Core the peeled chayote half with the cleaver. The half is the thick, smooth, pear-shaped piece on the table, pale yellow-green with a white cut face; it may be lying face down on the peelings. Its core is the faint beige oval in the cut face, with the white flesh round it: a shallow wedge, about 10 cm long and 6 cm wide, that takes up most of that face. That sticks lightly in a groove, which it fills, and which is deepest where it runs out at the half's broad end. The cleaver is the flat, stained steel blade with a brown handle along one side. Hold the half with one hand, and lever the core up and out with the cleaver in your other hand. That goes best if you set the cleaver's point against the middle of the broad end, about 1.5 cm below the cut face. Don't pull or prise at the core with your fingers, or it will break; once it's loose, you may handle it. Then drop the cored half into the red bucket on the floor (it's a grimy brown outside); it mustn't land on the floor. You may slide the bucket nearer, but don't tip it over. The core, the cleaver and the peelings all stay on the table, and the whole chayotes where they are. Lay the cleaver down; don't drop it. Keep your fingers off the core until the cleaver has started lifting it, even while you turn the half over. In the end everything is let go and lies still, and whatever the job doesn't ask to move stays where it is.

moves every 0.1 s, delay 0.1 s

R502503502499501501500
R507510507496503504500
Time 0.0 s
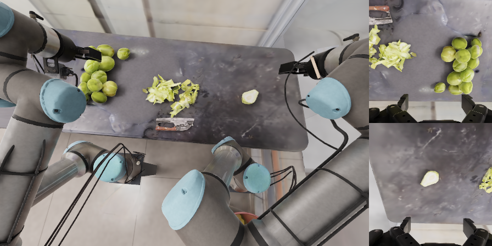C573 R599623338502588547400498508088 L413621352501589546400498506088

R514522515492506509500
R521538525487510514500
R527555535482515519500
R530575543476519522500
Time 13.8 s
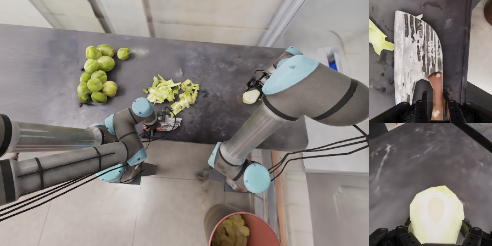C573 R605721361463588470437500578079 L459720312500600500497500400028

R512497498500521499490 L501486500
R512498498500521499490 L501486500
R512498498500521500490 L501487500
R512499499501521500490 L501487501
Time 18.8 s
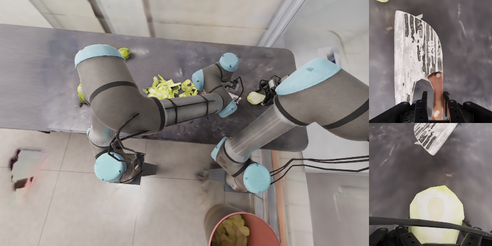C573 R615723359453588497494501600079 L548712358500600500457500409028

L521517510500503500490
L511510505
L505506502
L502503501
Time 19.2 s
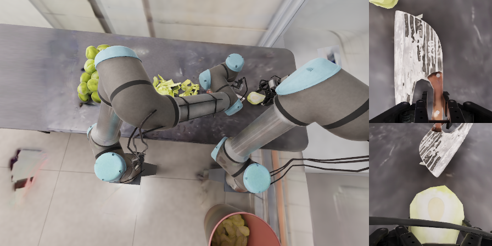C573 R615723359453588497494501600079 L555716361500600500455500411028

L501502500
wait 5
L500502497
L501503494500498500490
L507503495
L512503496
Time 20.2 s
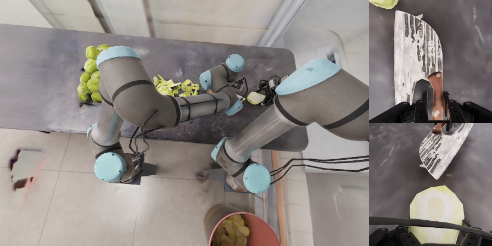C573 R615723359453588497494501600079 L555717361500600500455500411028

L516502498
L519501500
L519501501
L518501501
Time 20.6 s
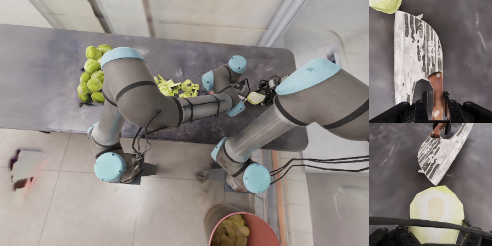C573 R615723359453588497494501600079 L559718360500600500456500410028

L517501501
L515500501
L511500501
L513496501
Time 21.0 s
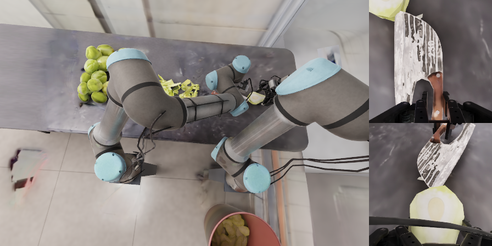C573 R615723359453588497494501600079 L563718360500600500456500410028

L515492502
L516489502
L516487502
L515486502
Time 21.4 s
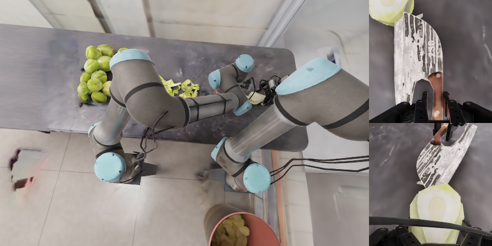C573 R615723359453588497494501600079 L566717361500600500456500410028

L511490501
L507493501
L504496500
L502498500
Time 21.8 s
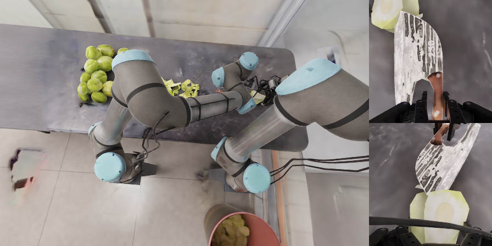C573 R615723359453588497494501600079 L569714361500600500456500410028

hold
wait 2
L494500501
L488500501
L482500502
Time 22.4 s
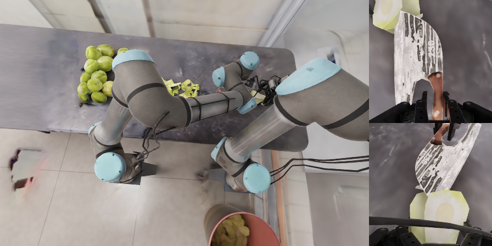C573 R615723359453588497494501600079 L569714361500600500456500410028

L478499504
L480498504
L479498504
L478498504
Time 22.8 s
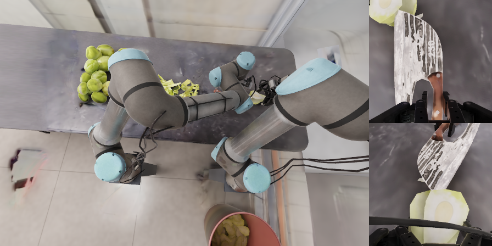C573 R615723359453588497494501600079 L565714362500600500456500410028

L477498504
L475498504
L478498504
R500494500504494502490 L482502505
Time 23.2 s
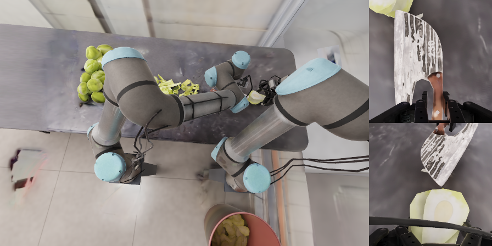C573 R615723359453588497494501600078 L560714362500600500456500410028

R500488500507488504490 L485505506
R500487500508488504490 L489506505
R501483501510485505490 L490508506
R501480501511483505490 L490509507
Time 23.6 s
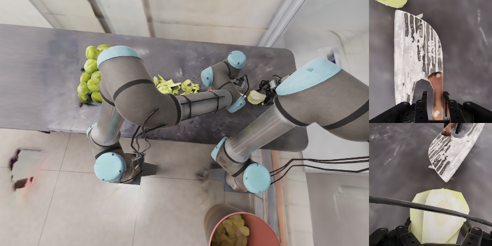C573 R614721359451587497487496599078 L556715364500600500456500410028

R501483501509486504490 L492508506
R501481501510484505490 L491510506
R501480501511482505490 L490512507
R501483500510485505490 L491510506
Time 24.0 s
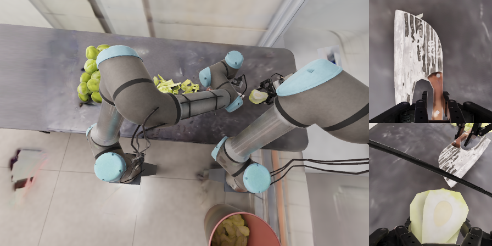C573 R614717359448586497474487596078 L554717365500600500456500410028

R501482500511483505490 L491511506
R501480500512482506490 L490512507
R501483500510485504490 L492510505
R501481501511483505490 L491511506
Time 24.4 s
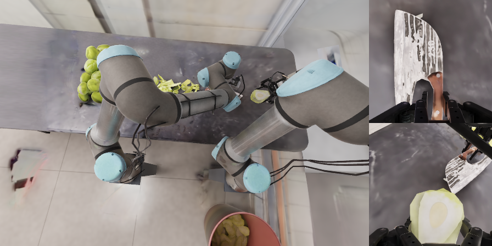C573 R614713359445583497462478590078 L553719366500600500456500410028

R501480501511482505490 L490512506
R501483501509485504490 L492510506
R501488501520470504490 L493510504
R501492500531456504490 L495510503
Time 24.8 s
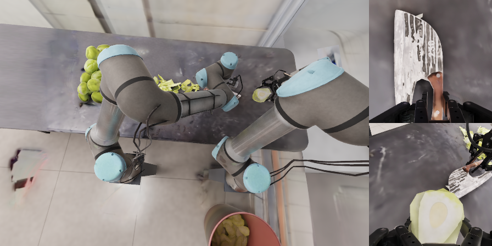C573 R614708359442582496450468581078 L551722368500600500456500410028

R501495500542441504490 L497508502
R501497500550432504490 L498506501
R501498500554426504490 L498504501
R501499501556424504490 L498502500
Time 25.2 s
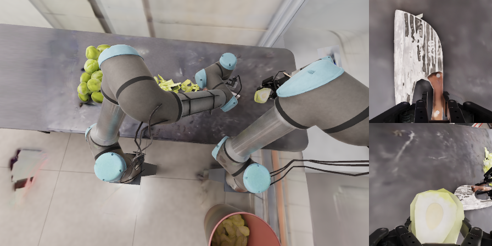C573 R614707359441581496425448540078 L550724368500600500456500410028

R501499500558421504490 L498501500500500500514
R501500500559419505490 L498501500500500500513
R501500500561416505490 L498500500500500500513
R501500500562414505490 L499500500500500500513
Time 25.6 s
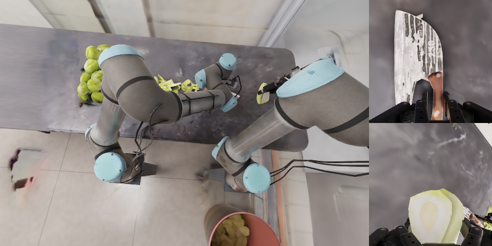C573 R614707360441581496423443471078 L550724368500600500456500410030

R501500500564411505490 L500498500500500500509
R501500500566409505490 L500495500
R500499500556427512490 L501492500
R500499500545445519490 L501488500
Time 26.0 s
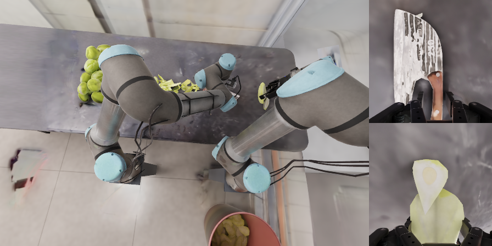C573 R614707359441581496459466416078 L550724368500600500456500410041

R499499500533462526490 L501486501
R499498500521477531490 L502484501
R500498500511488525490 L502481501
R500498501505495517490 L502480501
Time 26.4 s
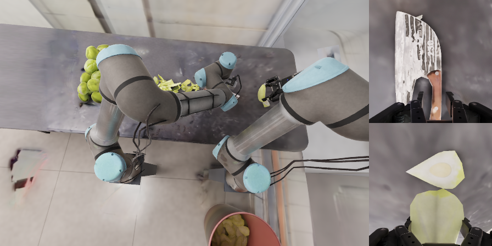C573 R614707359429570495498490400078 L549722368500600500456500410041

R501493501502498510490 L502480501500500500540
R501488501501499505490 L502480500500500500540
R501483500 L501481500500500500540
R501479500 L501482500500500500540
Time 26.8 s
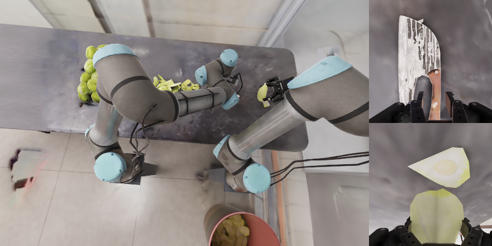C573 R614705359422562494502493400078 L549718368500600500456499410047

R501476500 L502483500500500499534
R501478501 L502485501500500499519
R501478501 L502485501501500499507
R501478501 L502485501501500500508
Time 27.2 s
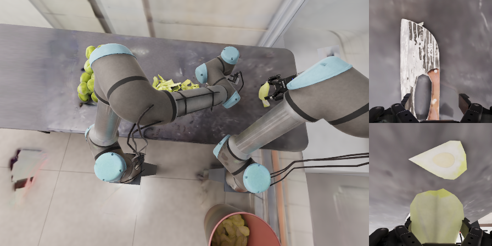C573 R614700359421561494502493400078 L549714368500600499456499410084

R501476500 L501484501
R501475500 L501483501
R501474500 L502483500
R501478500 L502485500
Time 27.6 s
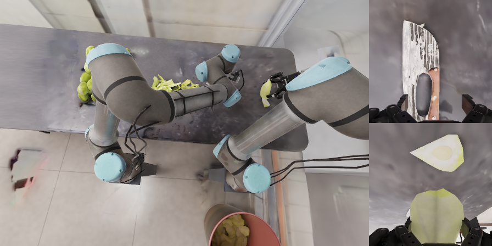C573 R614695359421561494502493400078 L549711368499600500456500410088

R501484500 L502488500
R501490500 L502492500
R501494501 L502494500
R501496501 L502496500
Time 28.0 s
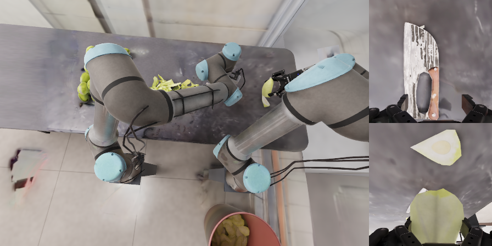C573 R614691359421561494502493400078 L549709368499600500456500410088

R501498501 L502497500
L502498500
hold
hold
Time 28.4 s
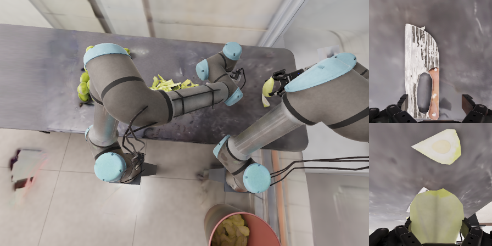C573 R614690360421561494502494400078 L550708368500600500456500410088

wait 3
R505501498500501499490
R518502492500504498490
R538503482500509497490
R562505467500515495490
